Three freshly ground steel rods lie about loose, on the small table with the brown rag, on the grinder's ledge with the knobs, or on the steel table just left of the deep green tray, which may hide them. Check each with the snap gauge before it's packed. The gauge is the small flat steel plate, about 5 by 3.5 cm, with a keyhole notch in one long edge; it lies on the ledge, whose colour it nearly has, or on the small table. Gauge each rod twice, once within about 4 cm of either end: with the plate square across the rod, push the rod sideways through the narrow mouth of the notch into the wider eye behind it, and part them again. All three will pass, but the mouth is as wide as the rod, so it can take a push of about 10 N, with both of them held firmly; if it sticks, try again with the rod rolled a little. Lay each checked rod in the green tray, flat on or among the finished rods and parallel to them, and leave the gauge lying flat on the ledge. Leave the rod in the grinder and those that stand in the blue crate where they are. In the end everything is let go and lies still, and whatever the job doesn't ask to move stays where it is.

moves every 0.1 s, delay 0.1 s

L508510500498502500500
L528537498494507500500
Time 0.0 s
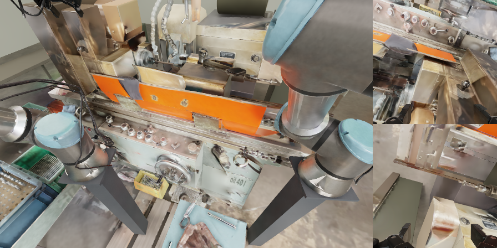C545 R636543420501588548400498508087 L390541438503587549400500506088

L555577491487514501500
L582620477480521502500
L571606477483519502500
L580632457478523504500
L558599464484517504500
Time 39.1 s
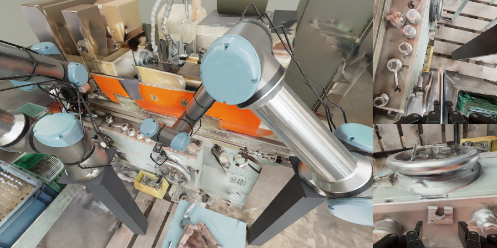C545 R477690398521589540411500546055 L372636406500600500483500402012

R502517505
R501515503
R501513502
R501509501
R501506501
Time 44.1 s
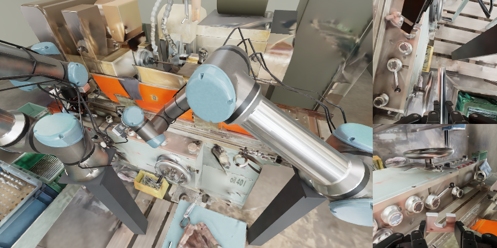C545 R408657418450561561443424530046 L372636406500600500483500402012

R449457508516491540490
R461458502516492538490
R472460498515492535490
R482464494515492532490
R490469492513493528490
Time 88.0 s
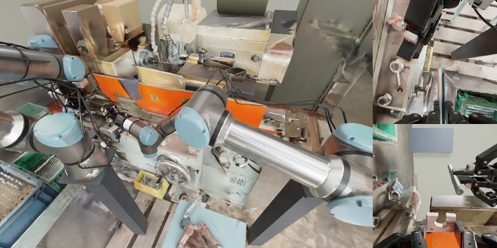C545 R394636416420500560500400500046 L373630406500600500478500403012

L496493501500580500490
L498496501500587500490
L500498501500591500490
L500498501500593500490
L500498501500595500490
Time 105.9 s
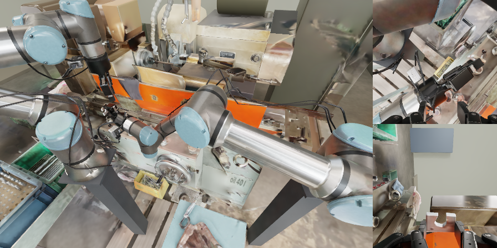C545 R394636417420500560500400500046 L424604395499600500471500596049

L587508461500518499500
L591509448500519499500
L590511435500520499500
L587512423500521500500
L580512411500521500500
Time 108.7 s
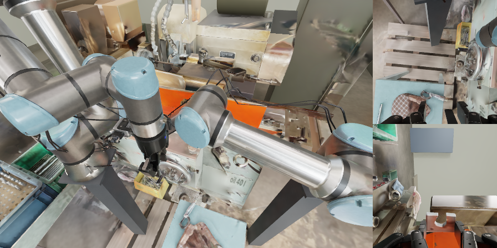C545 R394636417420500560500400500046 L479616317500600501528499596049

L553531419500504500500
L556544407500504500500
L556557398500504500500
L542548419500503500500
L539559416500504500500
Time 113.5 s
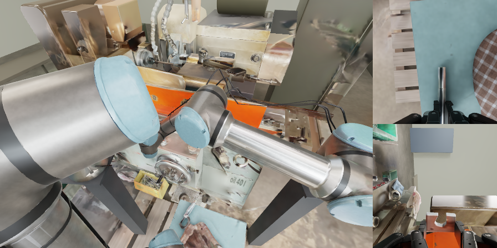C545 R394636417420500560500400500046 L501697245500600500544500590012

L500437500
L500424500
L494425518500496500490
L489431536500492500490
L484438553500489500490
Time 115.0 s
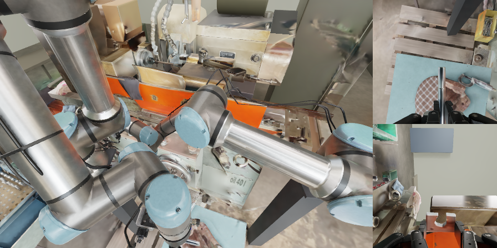C545 R394636417420500560500400500046 L489648284500600500516500599012

L477452573500484500490
L477452574500484500490
L476452574500484500490
L476451574500484500490
L482463557500488500490
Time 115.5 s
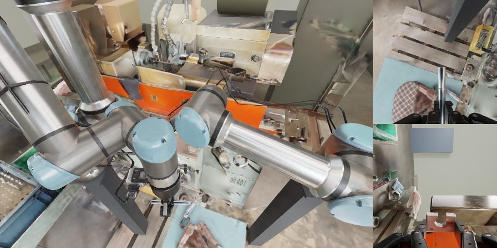C545 R394636417420500560500400500046 L483633306500600500500500600012

L481463557500488500490
L481462558500488500490
L479459564500486500490
L478455568500485500490
L479457566500486500490
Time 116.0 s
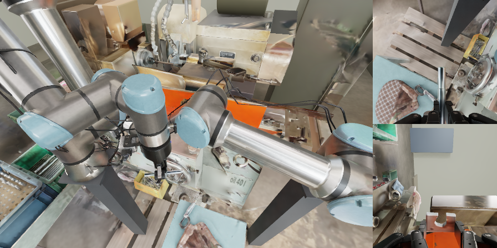C545 R394636417420500560500400500046 L477622324500600500487500599012

L481459561500487500490
L484466550500489500490
L486472540500491500490
L490481527500494500490
L494488517500496500490
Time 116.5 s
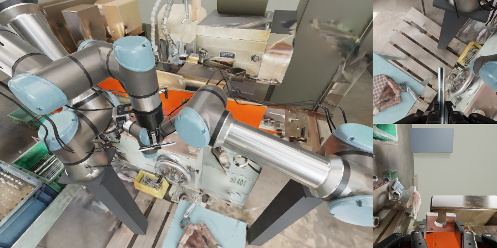C545 R394636417420500560500400500046 L472611340500600500475500597012

L497493509
L498496505
L499497502
L500498501
hold
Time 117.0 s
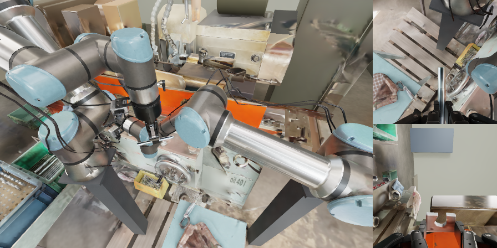C545 R394636417420500560500400500045 L471610342500600500474499596012

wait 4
L499500503
L498500510500496500490
L496500521500490500490
L493501534500483500490
L488501548500475500490
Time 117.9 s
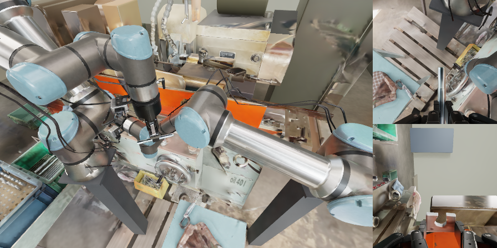C545 R394636417420500560500400500045 L471609345500600500469500595012

L482502560500468500490
L474502571500461500490
L464502579500455500490
L454502585500450500490
L443503586500445501490
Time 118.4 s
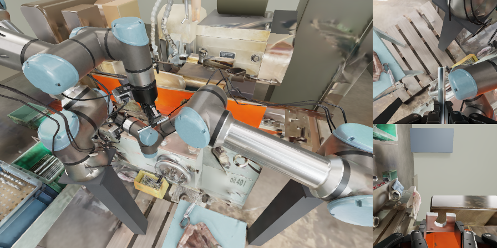C545 R394636417420500560500400500045 L464609365500600500436500576012

L432503585500442501490
L421503581500439501490
L411503574500437500490
L404504564500436500490
L398504553500435500490
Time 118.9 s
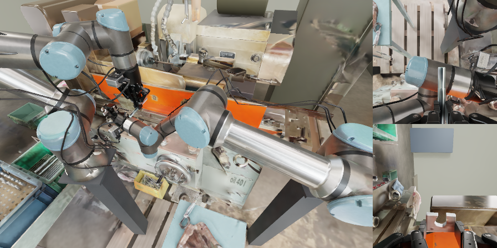C545 R394636417420500560500400500045 L443610390500600500403500524012

L396505542500436500490
L396505530500437500490
L398505518500440500490
L403505508499443500490
L410505499499447500490
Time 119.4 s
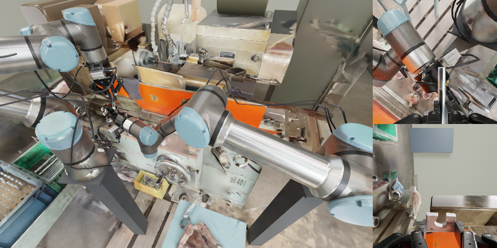C545 R394636417420500560500400500045 L412611401500600500409500459012

L419505493499452500490
L430504488499457500490
L442504486500464500490
L454503486500471500490
L468503489500479500490
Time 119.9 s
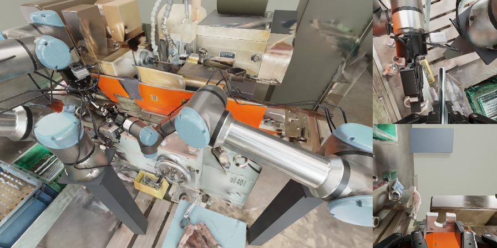C545 R394636417420500560500400500045 L390611399500600500436500423012

L479502492500487500490
L488502495500492500490
L494502497500496500490
L497502498
L499502499
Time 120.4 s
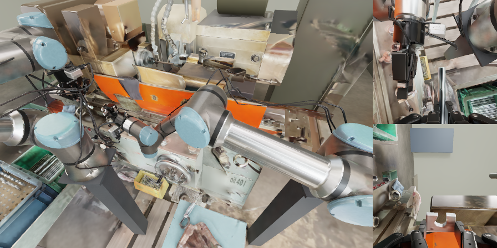C545 R394636417420500560500400500045 L385612397500600500446500416012

L499501499
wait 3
L499503502500499500490
L496511509500495500490
L491523517500489500490
L483537523499482500490
L475549526499476500490
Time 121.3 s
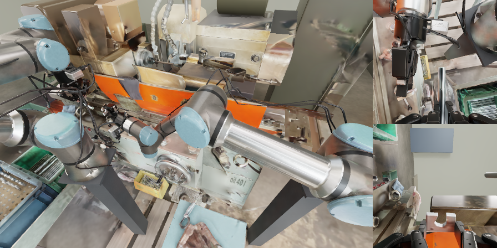C545 R394636417420500560500400500045 L384614399500600500449500414012

L468557525499473500490
L465559520500472500490
L465555513500475500490
L472544507500480500490
L480530503500487500490
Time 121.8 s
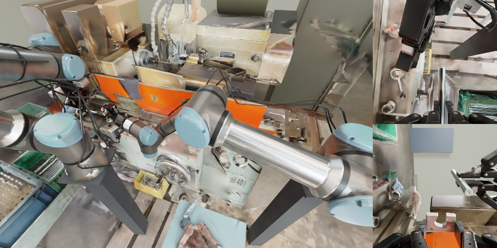C545 R394636417420500560500400500045 L375630406500600500474500404012

L488518501500492500490
L494509501500496500490
L497504501
L499502501
hold
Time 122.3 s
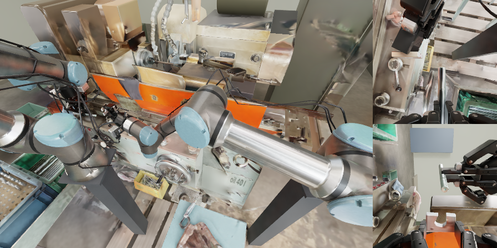C545 R394636417420500560500400500045 L371636406500600500482500402012

hold
hold
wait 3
L506500500
L511501501
L517501501
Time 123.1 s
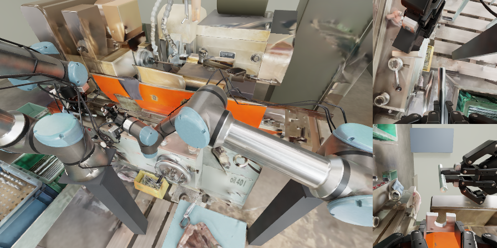C545 R394636417420500560500400500045 L371636407500600500483500402012

L520501501
L522501501
L523501501
L523501504
L522501506
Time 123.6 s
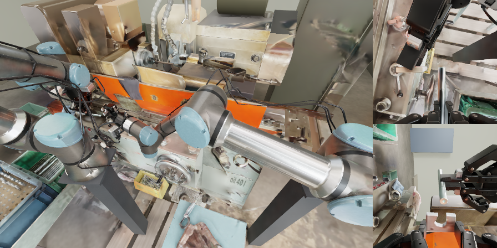C545 R394636417420500560500400500045 L378637407500600500483500402012

L518501509
L514500511
L510500513
L507499514
L505499515
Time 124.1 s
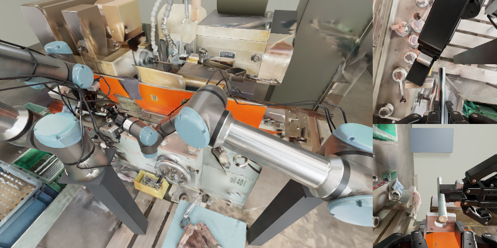C545 R394636417420500560500400500045 L382637409500600500483500402012

L504499516
L503499516
L503499515
L502499513
R500500498 L502499511
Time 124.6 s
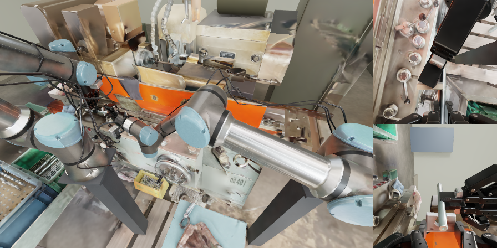C545 R394636417420500560500400500045 L383637414500600500483500402012

L501500507
L501500505
L500499498
L499499492
L497499486
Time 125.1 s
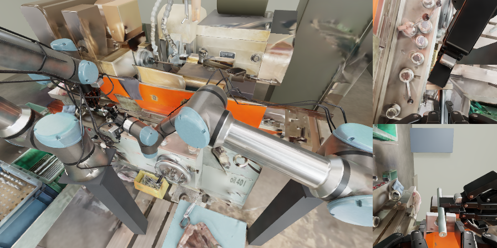C545 R394636416420500560500400500045 L384637415500600500483500402012

L496500481
L496500479
L496500478
L496500479
R501500502 L495500479
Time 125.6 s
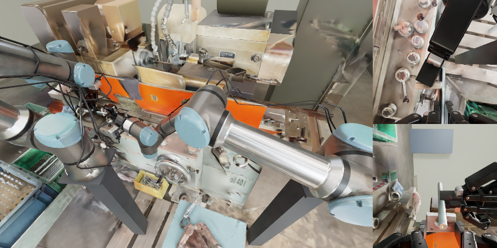C545 R394636416420500560500400500045 L382637410500600500483500402012

R500500501 L491500483
L487500487
L488500491
L483491495
L479481499
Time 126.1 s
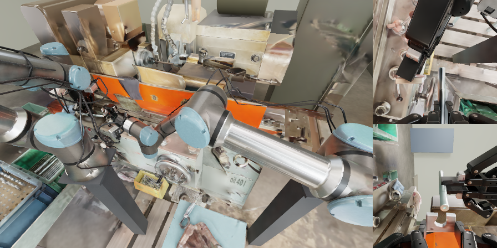C545 R394636416420500560500400500045 L379637406500600500483500402012

L474472502
L471465505
L477472504500523500490
L484480503500545500490
L491488502500566500490
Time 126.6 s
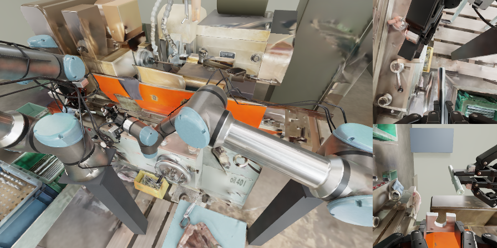C545 R394636416420500560500400500045 L372629406500600500474500404012

L496493501500580500490
L498496501500587500490
L499498500500591500490
L500498500500593500490
L500499500500595500490
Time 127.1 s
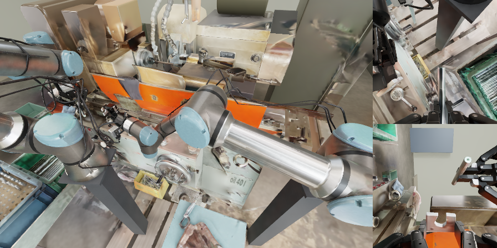C545 R394636416420500560500400500045 L371627406500600500411499454012

L500499501500597500490
L500499501500599500490
L500499501500602500490
L500499501500604500490
L500499501500606500490
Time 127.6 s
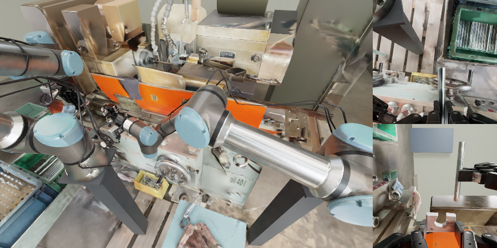C545 R394636416420500560500400500045 L371627406499600500408500540012

L500499501500608500490
L500499501500610500490
L500499501500612500490
L501499500500591500490
L501499500500571500490
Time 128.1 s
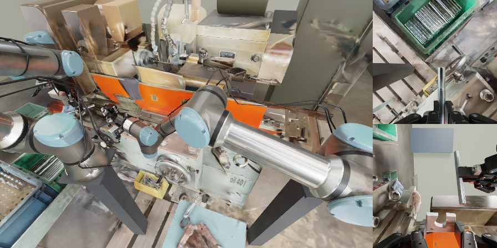C545 R394636416420500560500400500045 L371627406500600500474500597012

L501499500500551500490
L500499500500531500490
L500500500500516500490
L500500500500508500490
L500500500500504500490
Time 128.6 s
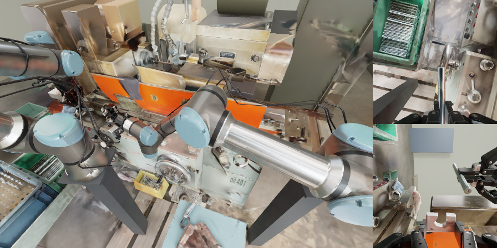C545 R394636416420500560500400500045 L371627406500600500516500599012

hold
hold
hold
hold
L503504500
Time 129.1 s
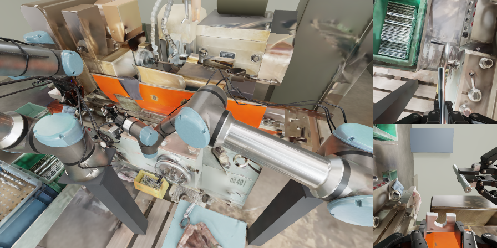C545 R394636416420500560500400500045 L371627406500600500518500598012

L507508501
L510512501
L512514501
L513515501
L514516501
L514516501
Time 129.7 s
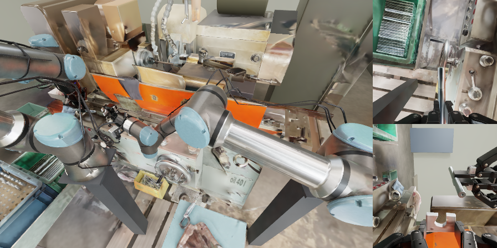C545 R394636416420500560500400500045 L374631407500600500518500598012

L514516501
L514516501
L515516501
L516513503
L517509506
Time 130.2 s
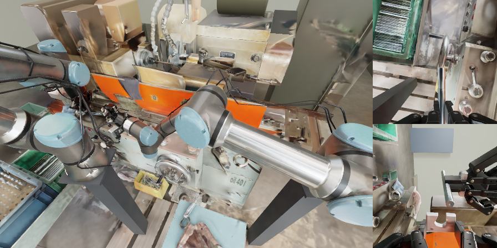C545 R394636416420500560500400500045 L378635407500600500518500598012

L515505508
L512503511
L509502512
L507500514
L505500515
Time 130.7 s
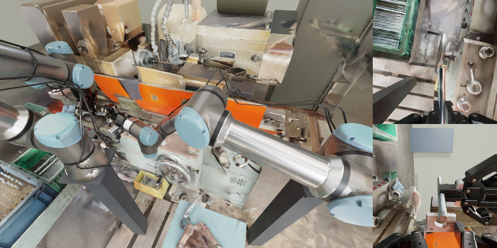C545 R394636416420500560500400500045 L382637410500600500518500598012

L504499516
L504500516
L503500515
L503499513
R499499498 L502499511
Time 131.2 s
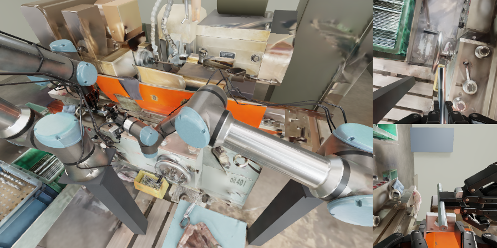C545 R394636417420500560500400500045 L383637414500600500518500598012

L501499507
L501499505
L499500498
L498500492
L497500486
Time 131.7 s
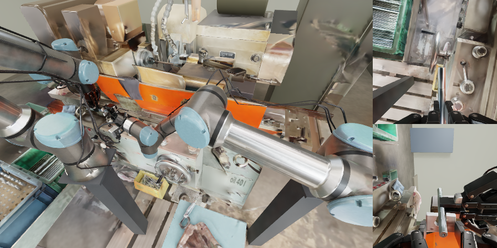C545 R394636416420500560500400500045 L384637415500600500518500598012

L496500481
L496500479
L496500478
L496500479
R501500503 L495501478
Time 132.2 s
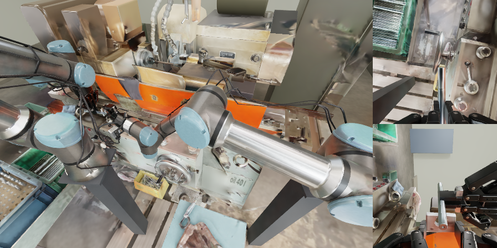C545 R393636416420500560500400500045 L382637410500600500518500598012

R501500502 L491500483
L487500487
L488500491
L485491495
L482481499
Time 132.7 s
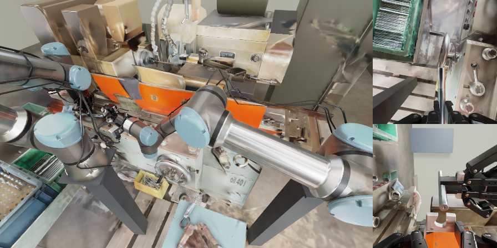C545 R394636416420500560500400500045 L380637406500600500518500598012

L479472501
L477466504
L482472503
L488480502
L493488501
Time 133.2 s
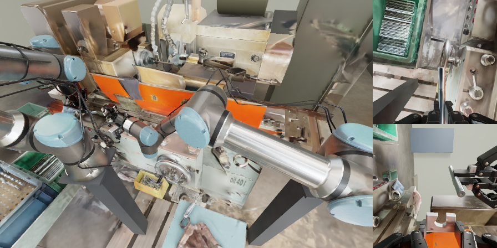C545 R394636416420500560500400500045 L373629406500600500518500598012

L497494501
L498497501
L499498501
hold
hold
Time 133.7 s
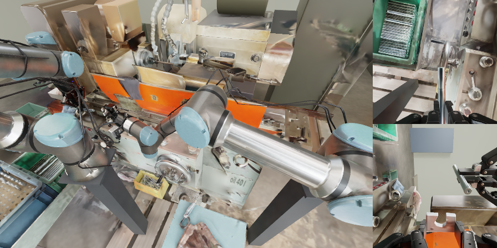C545 R394636416420500560500400500045 L372627406500600500518500598012

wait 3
L498502501500498500490
L489507503500492500490
L476514506500483500490
L458524508500473500490
L440534507500463500490
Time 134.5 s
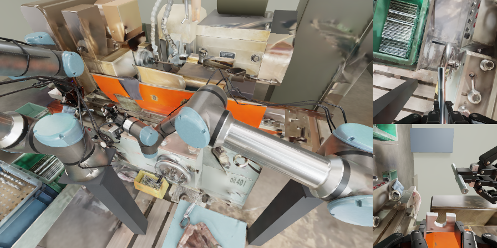C545 R394636416420500560500400500045 L370629407500600500512500599012

L422546502500453500490
L407557491500446500490
L396567476500441500490
L418554476500454500490
L416559462500452500490
